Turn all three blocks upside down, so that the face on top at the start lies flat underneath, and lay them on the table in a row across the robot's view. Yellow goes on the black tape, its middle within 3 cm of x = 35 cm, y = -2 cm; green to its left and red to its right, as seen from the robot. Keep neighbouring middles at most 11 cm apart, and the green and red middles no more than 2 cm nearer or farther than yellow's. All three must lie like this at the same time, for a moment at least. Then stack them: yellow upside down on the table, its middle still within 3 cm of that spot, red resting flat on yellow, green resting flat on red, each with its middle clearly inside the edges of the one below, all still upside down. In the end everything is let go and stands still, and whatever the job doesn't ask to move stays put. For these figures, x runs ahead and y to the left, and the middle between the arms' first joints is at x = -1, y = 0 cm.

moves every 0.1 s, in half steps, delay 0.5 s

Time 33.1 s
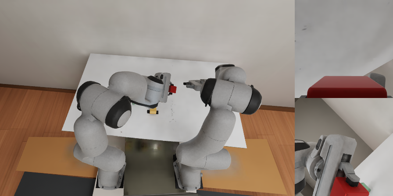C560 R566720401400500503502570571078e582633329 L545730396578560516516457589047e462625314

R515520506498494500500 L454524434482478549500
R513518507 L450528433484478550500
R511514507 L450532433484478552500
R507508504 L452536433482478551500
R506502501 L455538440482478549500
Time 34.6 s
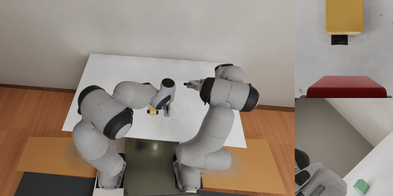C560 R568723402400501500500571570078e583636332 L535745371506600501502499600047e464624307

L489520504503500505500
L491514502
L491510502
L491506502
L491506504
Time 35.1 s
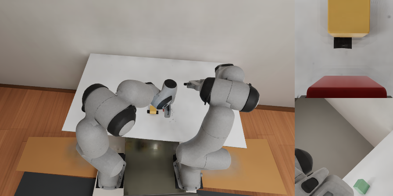C560 R568723402400501500500571570078e583636332 L534749371502600499501501600047e466625310

L491506504
L491504502
L491504502
L492504500
L492504500
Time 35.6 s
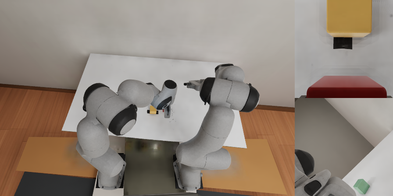C560 R568723402400501500500571570078e583636332 L534750371502600499501501600047e467626310

L492504500
L492504500
L492504500
L494504501
L494504499
L494504499
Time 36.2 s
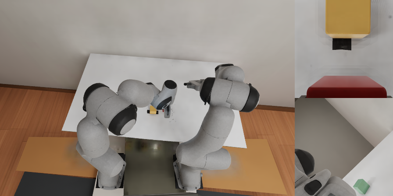C560 R568723402400501500500571571078e583636332 L534750372502600499501501600047e467626310

L496502499
L496502499
L496502499
L496502499
L496502499
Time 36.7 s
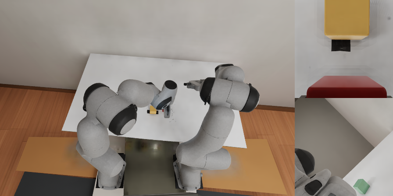C560 R568723402400501500500571571078e583636332 L534751372501600500501500600047e467626311

L496502499
L496500499
hold
hold
hold
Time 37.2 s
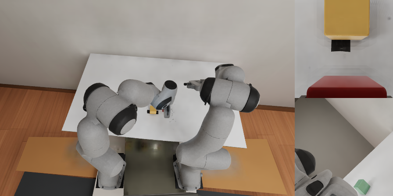C560 R568722402400500500500571571078e583635332 L533751372501600500501500600047e468626311

L498520500500500500490
L500542500
L502556500
L503562503
L505554503
L505540503
L507524504
L509514506
L509514504
L509514504
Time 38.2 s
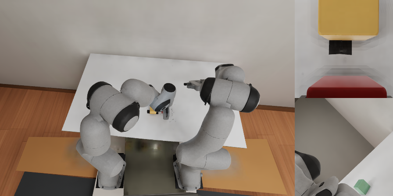C560 R568722402400500500500571571078e583635332 L533759372501600500501500600047e469628314

L509514504500500502532
L509514504500500502532
L509514504500500500525
L509510506
L509506506
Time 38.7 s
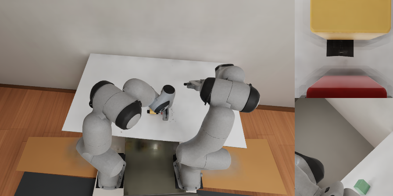C560 R568722402400500500500571571078e583635332 L533762372501600500501500600047e471630317

L509502506
L509502506
L509500506
L509500506
L502464509500498502500
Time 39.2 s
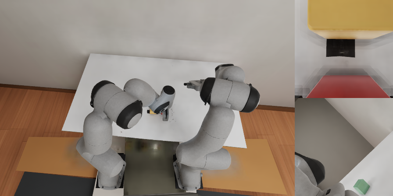C560 R568722402400501500501571571078e583635332 L533763371501600501501499600076e471630317

L496426509
L467390517498488501500
L441360523498480501500
L409360530496472499500
L386374531497468497500
L382410522497470497500
L390440513495474497500
L402460508493478494500
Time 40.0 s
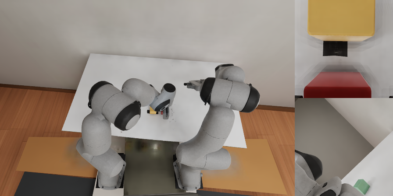C560 R568722402400501500501571571078e583635332 L531754375499600502497498600076e468627313

L409472510491480494500
L411478512493482494500
L410480514493484494500
L408484515493484494500
L408488515493484494500
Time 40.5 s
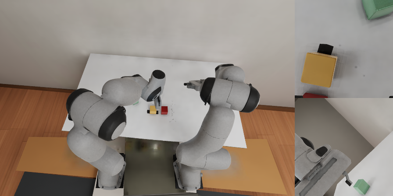C560 R568722402400501500501571571078e583635332 L511737384498600504478496597076e457621302

L413490512493484494500
L437490504494490492500
L449494500494490492500
L459498499496490493500
L463500500496490493500
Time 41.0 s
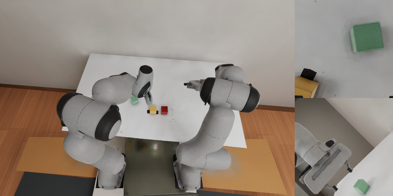C560 R568722402400501500501571571078e583635332 L494736390497600503465496593076e452620300

L467500500496490493500
L473500500496492493500
L484506496498494491500
L495512495498498491500
L502516492498500491500
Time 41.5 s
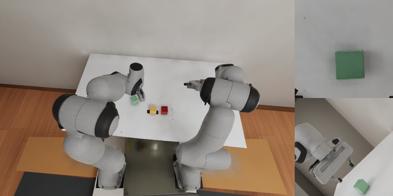C560 R568722402400501500501571571078e583635332 L482737393497600502456497590076e450620301

L504520493496500493500
L505522495496500493500
L505518497496500493500
L506514499496500493500
L506508499496500493500
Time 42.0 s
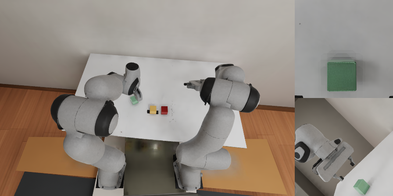C560 R568722402400501500501571571078e583635332 L478738394497600502453497588076e450620301

L506504499497500493500
L506502499497500493500
L506502499497500493500
L506502499497500493500
L506502499497500493500
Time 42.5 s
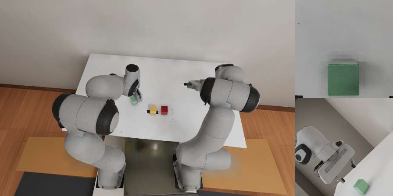C560 R568722402400501500501571571078e583635332 L478741393497600501453497588076e450620302

L506502499497500493500
L505502497496500493500
L505502497496500493500
L505502497497500493500
L504502499497502495500
L504502499497502495500
L504502499497502495500
L504502499497502495500
L504502499497502495500
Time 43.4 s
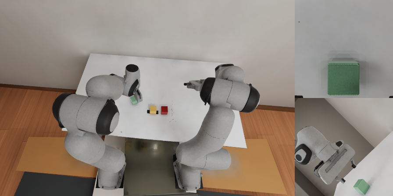C560 R568722402400501500501571571078e583635332 L478741393498600502452498588076e450620303

L504502499497502495500
L502502499497502495500
hold
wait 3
L496530499
L490558498
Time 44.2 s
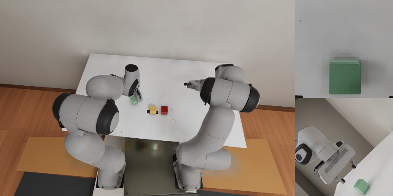C560 R568722402400501500501571571078e583635332 L478741393500600501453499588076e450620303

L488564497
L491580496
L495588497
L498568500
L498562500
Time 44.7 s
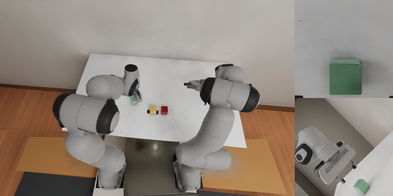C560 R568722402400501500501571571078e583635332 L478743393500600500453500588076e451621305

L500554502
L501540502
L501532502
L501518502502500500460
L503506505502500499460
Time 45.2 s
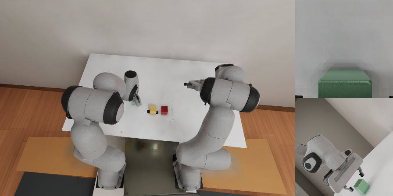C560 R568722402400501500501571571078e583635332 L477757392500600499453500588076e454624314

L503500505502500499460
L503496505502502499460
L503498505502502500460
L503498505502500500460
R479498501 L503472505502502499490
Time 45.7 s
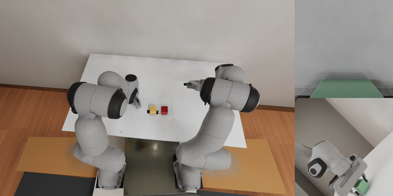C560 R568722402400501500501571571078e583635332 L476764392500600500453500588047e455627319

R458496503 L503448505
R438494502 L503424507506506493490
R426490501 L503406505509510488490
R422486498 L501404502515516479490
R423480496499508504500 L500410498521520472490
R426476493499510504500 L498426489524524469490
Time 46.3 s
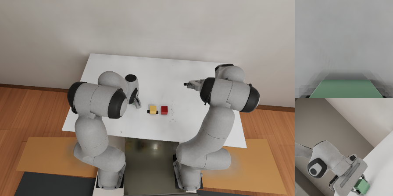C560 R566723402400501499500571571078e582635332 L477763392500600500453500588047e455626318

R428474491499510504500 L497440487528526468490
R428474491500510502500 L497450487530528468490
R428474491500510502500 L498456491530528468490
R426476491500510502500 L501456494530528468490
R427476489500510502500 L502456499531528466490
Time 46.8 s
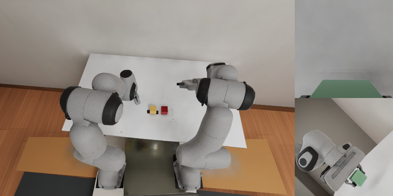C560 R553724403400502496498571571078e578635332 L478750396516598508462499592047e452623310

R429478489500510502500 L506454499529528464490
R429480489499510504500 L507450504530530462490
R430480490499510504500 L506448510530530460490
R430480490499510504500 L505446514530530460490
R430482490500508502500 L505448514530528460490
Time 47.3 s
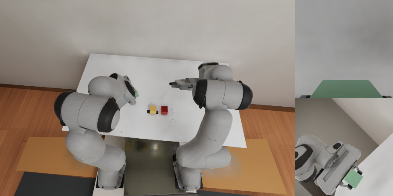C560 R539723403400502496498571571078e573633330 L478745396540589521476488596047e450621304

R432482490500508502500 L505450514530528460490
R432482490500508502500 L507452514530528460490
R432482490500510502500 L507456514530528460490
R432482490500510502500 L507460516528528459490
R432482490500510502500 L506466518528528459490
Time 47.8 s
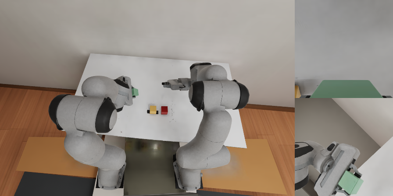C560 R526723403400501496498571571078e569632329 L479740397564573526490474596047e447620303

R434482491500508502500 L506472520528528461490
R434484491500508502500 L504476519528528461490
R440484492500508502500 L504478519525528463490
R446484493500508502500 L504480517522526466490
R458484494500508502500 L505484515517522471490
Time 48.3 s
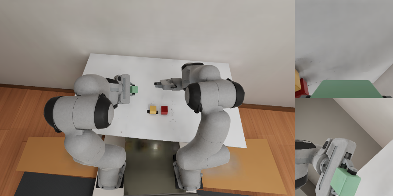C560 R512724403400501496498570571078e565632328 L480732398584548524499457590047e445621305

R466484496500508502500 L504486511514522477490
R473484500500510502500 L504486507513520478490
R479486501500510500500 L501486502510518482490
R481486502500508500500 L500486500510518484490
R485484501500508502500 L499488498507516487490
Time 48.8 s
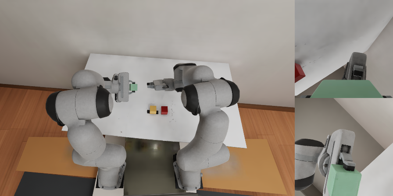C560 R500724402400501496498571571078e561632328 L480727401595525517500442582047e443623314

R485484501500508502500 L499486496510522482490
R483484502500508502500 L499482494514526477490
R485484503500506502500 L497486493513526478490
R489484502500506502500 L496496493507522487490
R495484503500506502500 L496504491503518495490
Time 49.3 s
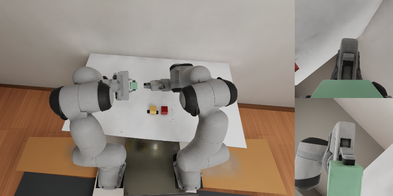C560 R495724402400501497499571571078e560632328 L481725403599512512499435576047e441627321

R499486504500508502500 L497502487500516500490
R501486504500508502500 L498500483498514501490
R501486504500508502500 L498496483498514501490
R501486502500508502500 L498496481498514501490
R501486502500508502500 L498496481498514501490
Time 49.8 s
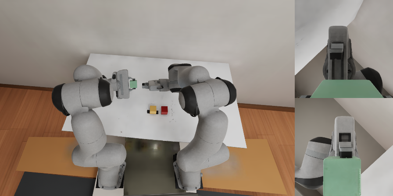C560 R493724402400501497498571571078e559632328 L482723404600499506495429570047e440629326

R501488502500508502500 L498498481497514503490
R501488502500508502500 L498498481497514503490
R501488502500508502500 L496498481497514503490
R500486502500508502500 L498498483497514503490
R500486502500508502500 L498498483497514503490
R500488500 L498498483497514503490
R500490498 L498498481497514503490
R501490496 L496498481497514503490
R501490496 L497498485496510501490
R501490496 L497498487496510501490
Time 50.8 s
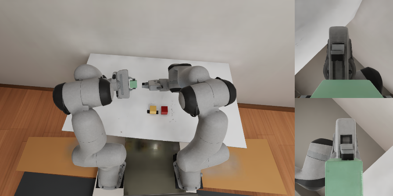C560 R493723403400500498499571571078e559632327 L482723405600499505495428570047e440630327

R501490496 L497498487496510501490
R501490496 L497498487496510501490
R501490496 L497498487496508501490
R501490494 L497500487496508501490
R502492492 L496500491496506501490
